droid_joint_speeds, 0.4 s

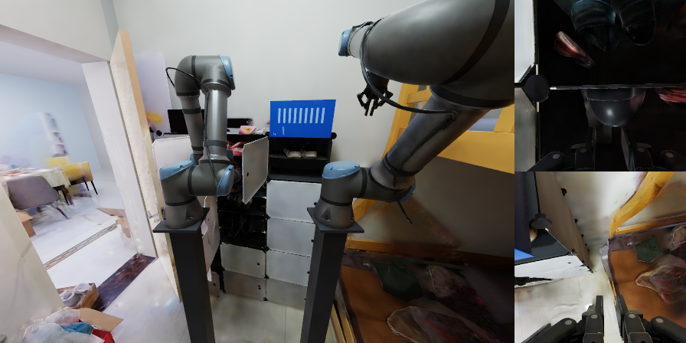R joints -106 -51 -107 -94 89 5, 224 -518 427, 31 -13 -94, -37 -93 0, 16. L joints -90 -111 -143 -115 -64 4, 480 52 55, 89 -43 -17, 44 90 1, 30. Camera -562 6 387, 95 0 -30, 0 -100 0

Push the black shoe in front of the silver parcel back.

[0.00, 0.00, 0.00, 0.00, 0.00, 0.00, 0.82, -0.03, -0.06, 0.04, 0.03, -0.03, -0.01, 0.66]
